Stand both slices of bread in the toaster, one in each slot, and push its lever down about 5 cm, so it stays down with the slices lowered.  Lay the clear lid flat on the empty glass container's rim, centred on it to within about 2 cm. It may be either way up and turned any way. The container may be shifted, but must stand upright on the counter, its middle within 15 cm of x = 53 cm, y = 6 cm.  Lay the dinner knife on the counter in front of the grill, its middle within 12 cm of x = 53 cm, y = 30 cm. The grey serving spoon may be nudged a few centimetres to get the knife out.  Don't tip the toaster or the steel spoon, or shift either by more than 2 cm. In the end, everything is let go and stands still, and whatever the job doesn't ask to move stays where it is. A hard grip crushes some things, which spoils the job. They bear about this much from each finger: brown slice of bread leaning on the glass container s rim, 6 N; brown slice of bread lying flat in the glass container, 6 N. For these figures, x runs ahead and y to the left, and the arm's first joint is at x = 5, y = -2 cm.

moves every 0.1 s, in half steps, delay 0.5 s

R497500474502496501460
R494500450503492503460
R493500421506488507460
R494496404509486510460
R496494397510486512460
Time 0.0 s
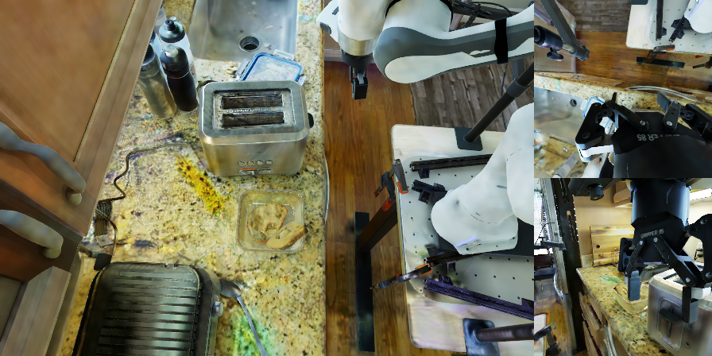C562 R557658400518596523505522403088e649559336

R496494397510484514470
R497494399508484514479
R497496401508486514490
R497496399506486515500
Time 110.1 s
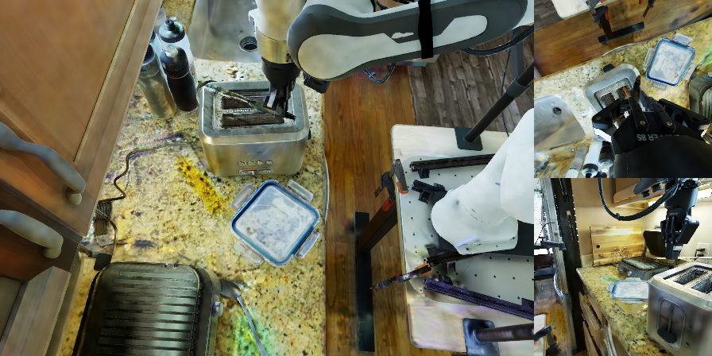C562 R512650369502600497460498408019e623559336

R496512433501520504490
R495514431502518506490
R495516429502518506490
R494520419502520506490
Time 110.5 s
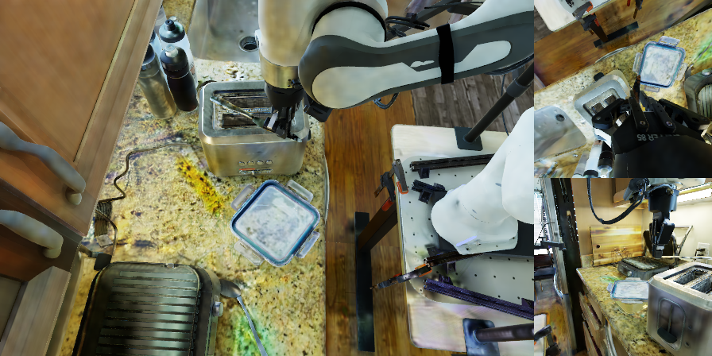C562 R513651357502600497452499412019e627558333

R494516433504516505490
R493518429504516505490
R492520427502516506490
R492524417501516504490
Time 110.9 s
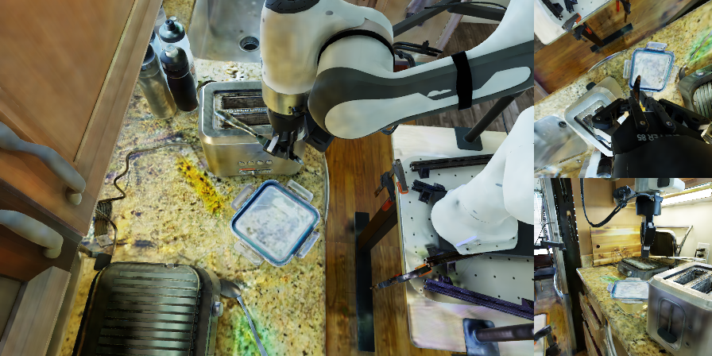C562 R515653346502600498445499417019e629558331

R491520432501514504490
R490520428501514504490
R489522424499514504490
R489526414499516504490
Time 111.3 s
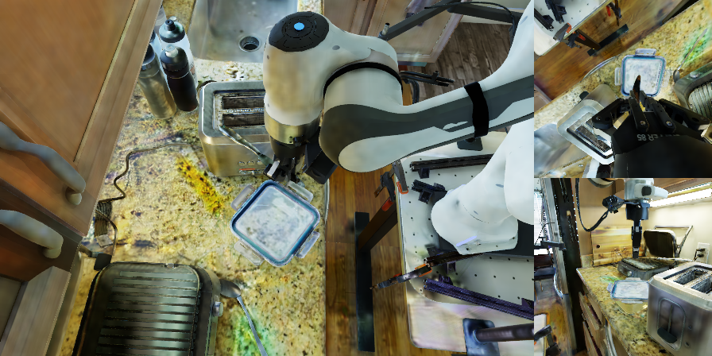C562 R515656335502600499440500420019e630558329

R488522428499512504490
R487524425499514504490
R486526419499514504490
R485530409499516502490
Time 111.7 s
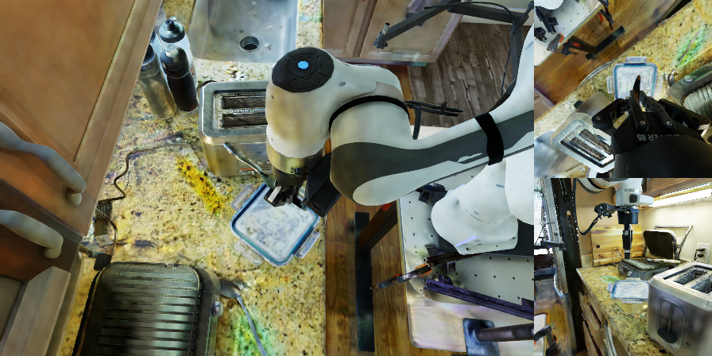C562 R517659322502600499435501424019e630558327

R485526423499512502490
R484526421499512502490
R482526420499514502490
R481528410499516502490
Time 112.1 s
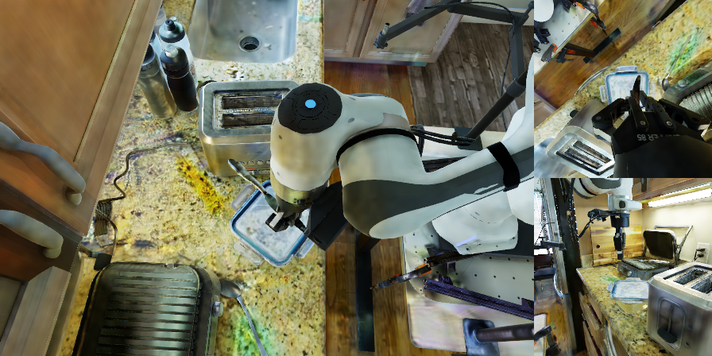C562 R518662313501600500432501427019e630559326

R479524425499512502490
R478522421501512502490
R475522418501512502490
R474524406501514504490
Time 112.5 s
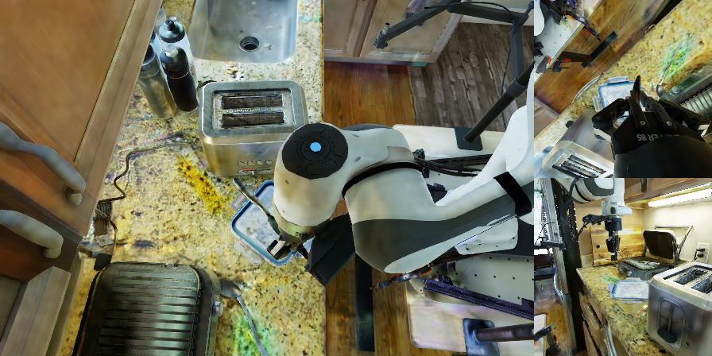C562 R519665301501600500428501430019e628559326

R473520418499512502490
R475522416499512502490
R473524412499512502490
R475526401499514502490
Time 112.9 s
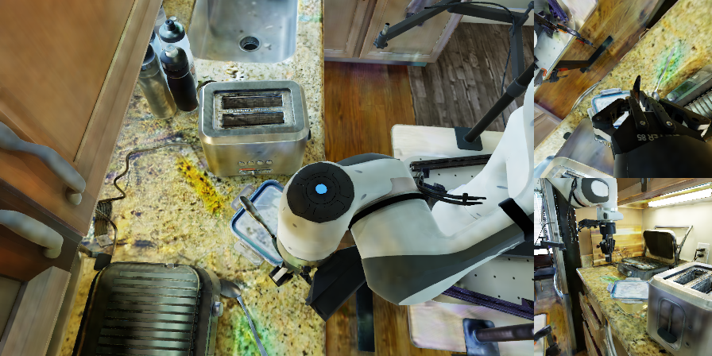C562 R520669289501600500424501435019e625559325

R476524415499510502490
R475526411498512501490
R475528409498512501490
R476532399499514502490
